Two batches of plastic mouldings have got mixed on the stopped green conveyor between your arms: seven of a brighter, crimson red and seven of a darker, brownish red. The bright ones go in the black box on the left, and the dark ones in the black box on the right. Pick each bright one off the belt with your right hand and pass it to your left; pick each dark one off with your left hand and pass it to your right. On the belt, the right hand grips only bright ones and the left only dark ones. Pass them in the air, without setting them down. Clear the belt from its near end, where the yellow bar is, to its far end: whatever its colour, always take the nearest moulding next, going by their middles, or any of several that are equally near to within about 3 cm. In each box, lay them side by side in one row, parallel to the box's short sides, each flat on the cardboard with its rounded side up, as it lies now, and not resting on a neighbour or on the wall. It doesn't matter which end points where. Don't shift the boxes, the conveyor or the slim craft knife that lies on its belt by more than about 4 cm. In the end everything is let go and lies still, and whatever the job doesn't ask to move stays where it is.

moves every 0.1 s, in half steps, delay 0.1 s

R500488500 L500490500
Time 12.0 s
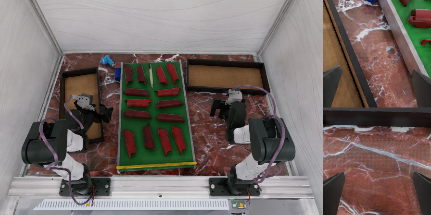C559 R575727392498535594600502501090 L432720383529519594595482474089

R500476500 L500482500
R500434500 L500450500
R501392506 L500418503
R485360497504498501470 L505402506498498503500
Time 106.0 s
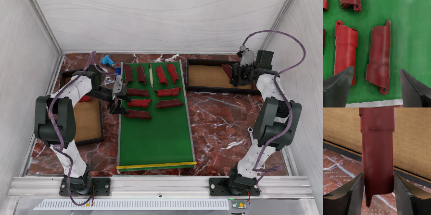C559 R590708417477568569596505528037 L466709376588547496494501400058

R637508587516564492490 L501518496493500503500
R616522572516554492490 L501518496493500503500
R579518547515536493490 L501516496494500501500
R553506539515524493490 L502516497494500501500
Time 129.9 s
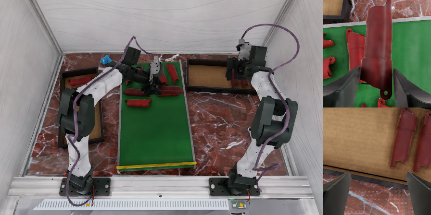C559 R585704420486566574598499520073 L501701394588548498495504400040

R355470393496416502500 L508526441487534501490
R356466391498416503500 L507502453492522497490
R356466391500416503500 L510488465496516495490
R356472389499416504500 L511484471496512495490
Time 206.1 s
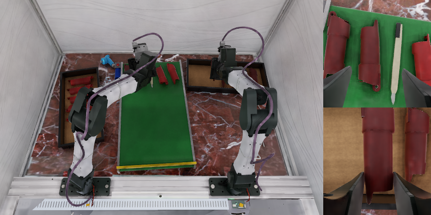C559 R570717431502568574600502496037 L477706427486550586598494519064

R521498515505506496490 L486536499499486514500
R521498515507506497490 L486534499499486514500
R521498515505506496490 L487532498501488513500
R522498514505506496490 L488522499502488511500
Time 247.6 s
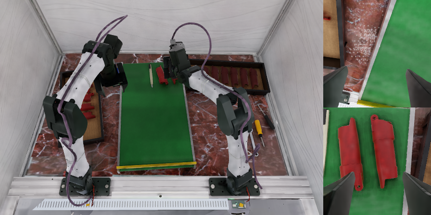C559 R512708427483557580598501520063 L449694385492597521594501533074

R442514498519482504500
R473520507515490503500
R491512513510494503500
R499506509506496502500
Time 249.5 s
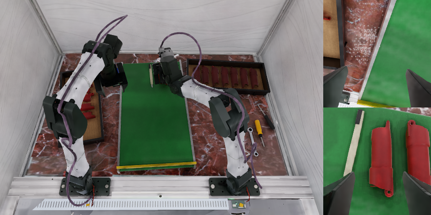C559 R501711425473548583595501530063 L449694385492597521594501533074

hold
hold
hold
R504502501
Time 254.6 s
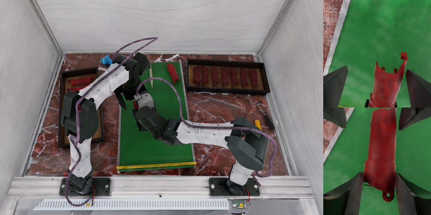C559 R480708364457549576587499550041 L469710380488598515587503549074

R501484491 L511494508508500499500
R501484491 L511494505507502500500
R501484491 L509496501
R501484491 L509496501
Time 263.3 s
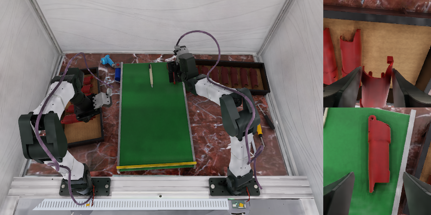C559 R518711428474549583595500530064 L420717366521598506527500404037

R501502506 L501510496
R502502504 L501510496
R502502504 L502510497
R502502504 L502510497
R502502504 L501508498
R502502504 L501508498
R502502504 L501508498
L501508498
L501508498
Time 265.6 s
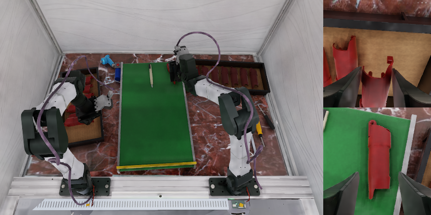C559 R518713430473547584595500530051 L420724366522598502527496404037

R499556492 L500544510
R497542493 L501538513
R496528495 L501524516506500502490
R497520493 L499516514
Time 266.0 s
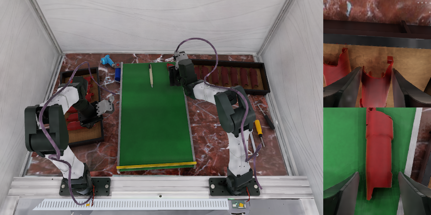C559 R518721430473548583595500530051 L420731365522598502527496404037

R497514493 L502508511
R499514492 L501504508
R500516490 L502502504
R500518490
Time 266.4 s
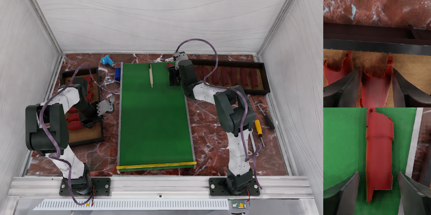C559 R518721430473547584595501531051 L420732366522598504527498404037

R500518490
R500518490
R501518488
R501518488
R501518488
R501518488
R501518488
R501516488
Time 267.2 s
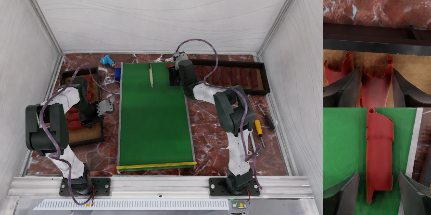C559 R518721430473546584595501531051 L420732367522598504527498404037

R500516490
R497508493
R498506496
R498504496
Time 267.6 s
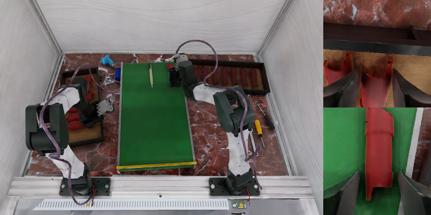C559 R518723430473547584595500531051 L420733366522598504527498404037

R498506496
R498506496
R498506496
R496504495
R496504495
R498506496
R498504496
R498506496
R498506496
R498506496498500499465 L500500500500500500514
R498504496498500499465 L500500500500500500509
R498504496498500499475 L500500500500500500508
R498504496498500499481
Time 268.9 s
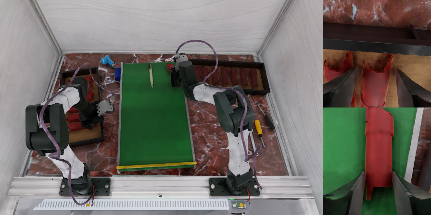C559 R518723429473547584595500531036 L420733366521598504527498404047

R498504496498500499481
R498504496498500499481
R500504497
R501490498 L500484500
R501474498 L500470500
R497434490 L502426504
R493394483 L504382505501496498500
R473380438497496500490 L526360519503474500529
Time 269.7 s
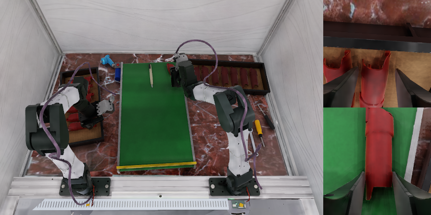C559 R518722429473549583595500531036 L420730367521598502527496404046

R448370401503492502490 L546358518503450500528
R427384368506490505490 L568384512498430499520
R421420349505490504490 L573408508495416496500
R430458348500494503490 L569426510495408496500
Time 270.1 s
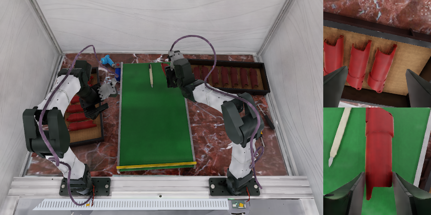C559 R510707415468548581593499537036 L427712373520597510544500410074

R441478353499496502490 L567434516497402498500
R444482359500500503490 L567444524498400499500
R444474363504500505490 L567454526497398500500
R440470365505500506490 L567462526497398500500
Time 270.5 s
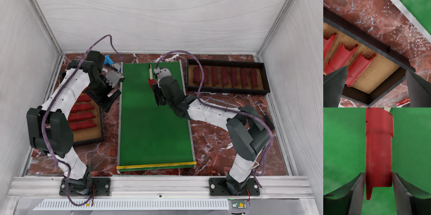C559 R497708390461551577589498546036 L439703376515597517576499435074

R440474368504502508490 L566464528500396500500
R447480385503504507490 L564466527502396501500
R457488402503506507490 L564466527502396501500
R475490440504510505490 L563472526503398502500
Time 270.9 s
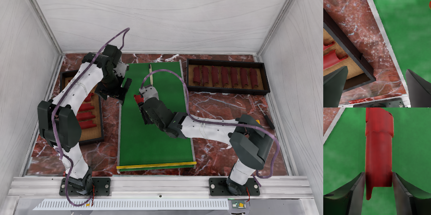C559 R484707368455550574585499553036 L452700379507598520596498474074

R488494469504512505490 L562476523503398502500
R500492493502512504490 L559486518502400504500
R508494503500512503490 L555492515502404504500
R506494505502510501490 L544514504502420504500
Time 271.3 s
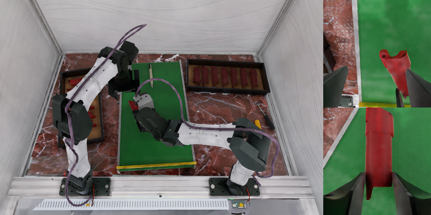C559 R480707362455548575585499552036 L464699383498598520599499517074

R505496504502508501490 L532534496504434505500
R505496504502506501490 L517544490504454505500
R503494502502506501490 L505552489504470505500
R504494501502506501490 L502538501508482503500
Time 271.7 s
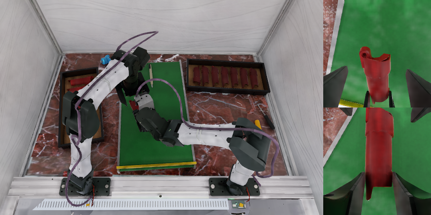C559 R480707362455548575586499551036 L471705380490598515590502543074

R504494501502506501490 L502518511513490499500
R503494502502506501490 L502496518516494499500
R504494501502506501490 L499486519516496499500
R504494501500506503490 L495478516514496501500
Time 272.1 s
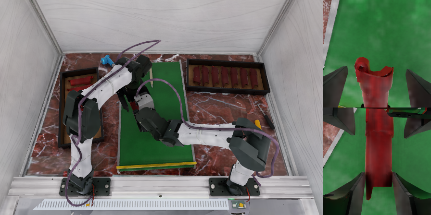C559 R480707362455548575586499551036 L471712378489598513588504548074

R504494501502506501490 L494476515514498501500
R504494501502506501490 L493476513512498501500
R504494501 L493476513512498501500
R504494501 L493476510512498501500
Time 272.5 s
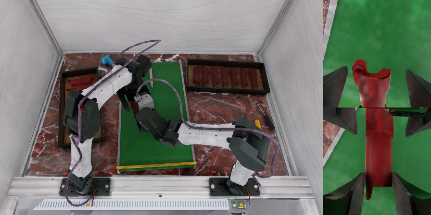C559 R480707362456548576586499551036 L472712379489598514587503548074

R503494502 L493476510512498501500
R503494500 L493476510512498501500
R501494498 L493476510512498501500
R501494498 L493476510512498501500
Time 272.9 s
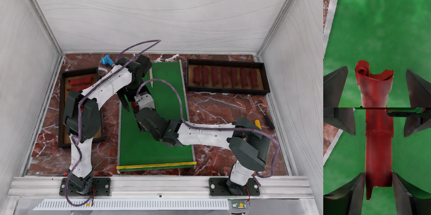C559 R481707363457548577587499550036 L472712379489598515587503549074

R500496500 L494476508512500501500
R500496500 L494478508510500500500
R500496500 L495478506510500500500
R500496500 L495478506507500500500
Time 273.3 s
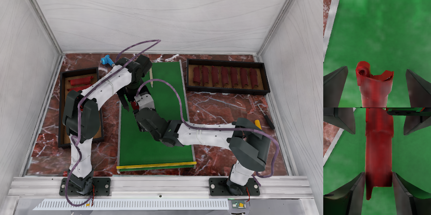C559 R481707363457548577587499550036 L471712379488598516587503549074

R500496500 L495478506507500500500
R500496500 L495478506507500500500
R500496500 L495478506507500500500
R498496499 L495478506507500500500
R498496499 L495478506507500500500
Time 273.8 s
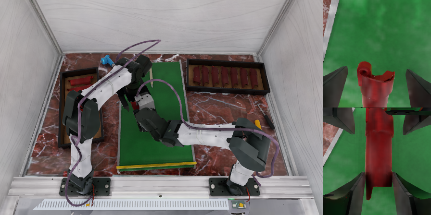C559 R481707363457548577587499549036 L471712380488598516587503549074

R498494499 L495478506507500500500
R497494500 L496480505507500500500
R499494502 L499484504
R499494502 L499490504
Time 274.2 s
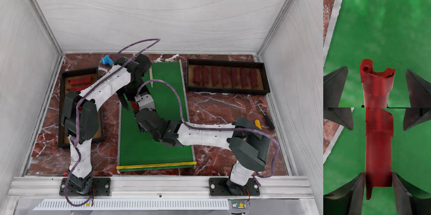C559 R481707362458548577587499549036 L471710380488598518587502549074

R497494500 L500494503
R497494500 L500494503
R500496500 L504496501500502500486
R500498500 L507500497500502500486
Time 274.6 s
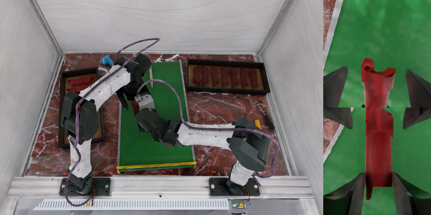C559 R481707362458548577587499549036 L471710380488597519587502549072

L507500497500502500460
L506500499500502500460
L502500501500500500465
L500500500500500500476
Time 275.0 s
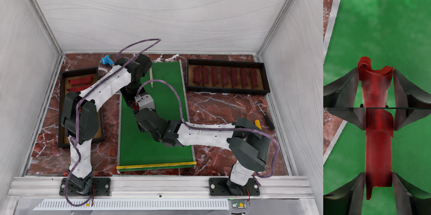C559 R481707362457548577587499549036 L472710380488597519587501549041

L500500500500500500476
L500500500500500500476
R502500501500500500529
R502498501500500500529
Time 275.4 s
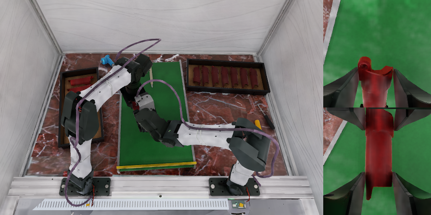C559 R481707362458548577587499549037 L472710380488597519587501549041

R500498500500500500526
R502500501
R502500501
hold
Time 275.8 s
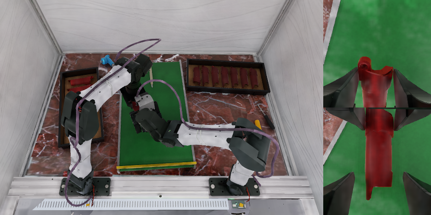C559 R481707362458548577587499549064 L472710380488597519587501549041

hold
R508496486
R517494473
R538484434 L493496513
R556468402 L486492527
R562446394 L465484524500522500490
R563436402 L443480518497542500490
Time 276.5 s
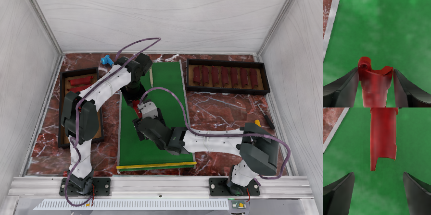C559 R485705352456548576586499551064 L472709381489597521588500548041

R552452439498508499500 L419488496493564503490
R546474464497508493500 L415486478494580501490
R534496487497508490500 L424484465497592498490
R522500496497506490500 L434486465499598494490
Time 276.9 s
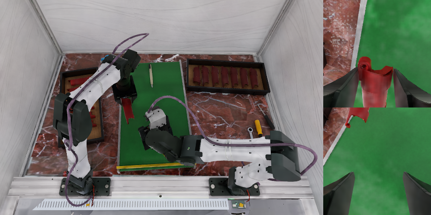C559 R491696341454546576586502551064 L460706380491597521597504525041

R513494499 L437494467499600492490
R506490499 L436504466497602493490
R503486500 L437508464497602493490
R500484500 L438508463497604493490
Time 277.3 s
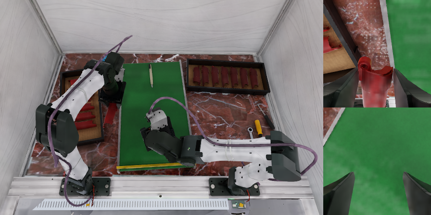C559 R493698341457548576587499549064 L447704373500598521598504482041

R500484500 L442510461499604492490
R500482500 L440512459499604492490
R500482500 L440518454497604490490
R500482500 L440522449494604491490
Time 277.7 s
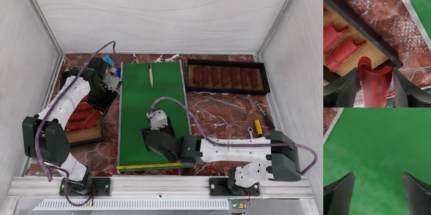C559 R493698341457548576587499549064 L436704367509598518581504442041

R500482500 L441532442493604493490
R499482502 L441540438491604491490
R497484500 L455558443493592490490
R500488500 L468570455493578490490
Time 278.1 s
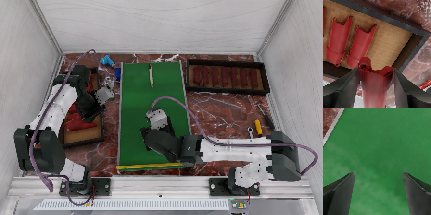C559 R493697341457548577587499549064 L424707360514598512549503413041

R501494498 L491570471494556488490
R501494498 L505560489497536488490
R500494500 L513538507502520487490
R500494500 L513526509502510487490
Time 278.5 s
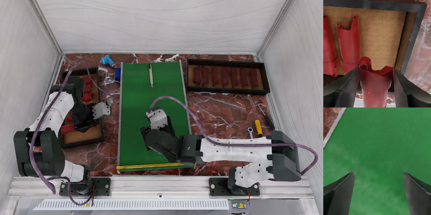C559 R493697341458548577587499549064 L420715354515599503525499403041

R500494500 L513518507501506486490
R500494500 L513516502498504486490
R500494500 L514516498495502486490
R500494500 L515516496495500486490
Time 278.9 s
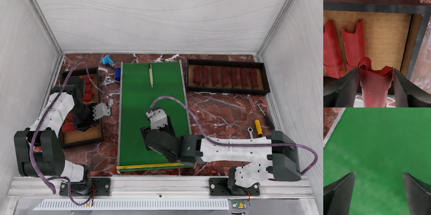C559 R493697341458548577587499549064 L420716355515599505522502403041

R500494500 L514516495495500486490
L514516495495500486490
L514516495495500486490
L514516495495500486490
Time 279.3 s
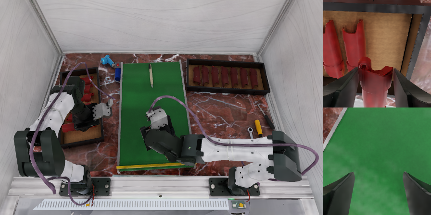C559 R493696341457548577587500549064 L420716355515599505522502402041

L514516495495500486490
L512514497494500488490
L510512497494502491490
L508510499496502495490
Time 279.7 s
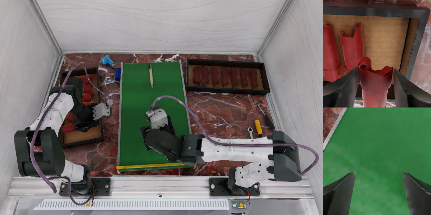C559 R493696341457548577587500549064 L421717355519598504522500403041

L504506498
L503504500
L503504500
hold
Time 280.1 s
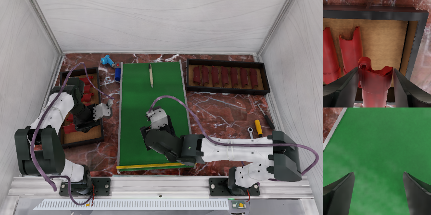C559 R493696341457548577587500549064 L421718355521598504522499402041

hold
hold
hold
hold
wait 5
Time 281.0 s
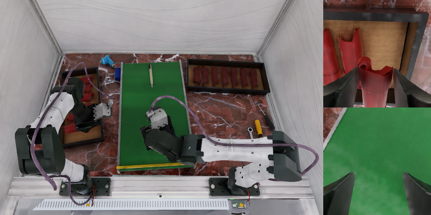C559 R493696341457548577587500549064 L421718355521598503522499402041

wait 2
L502506497
L505516496498502499490
L505532496
L504544498
L504552501
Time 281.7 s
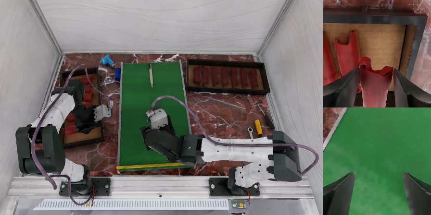C559 R493696341457548577587500549064 L421721354522598502522497402041

L504554505
L503546510
L502538514
L502526514506502502490
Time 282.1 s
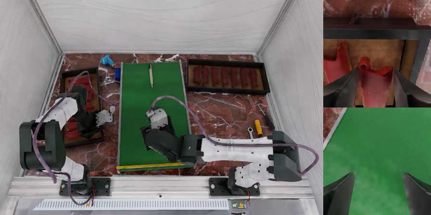C559 R493696341457548577587500549064 L422730353522598500522495402041

L502516514
L503508510
L503504507
hold
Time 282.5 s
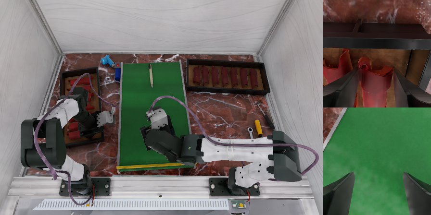C559 R493696341457548577587500549064 L422732354522598502522497402041

hold
hold
hold
hold
L501500498500500500514
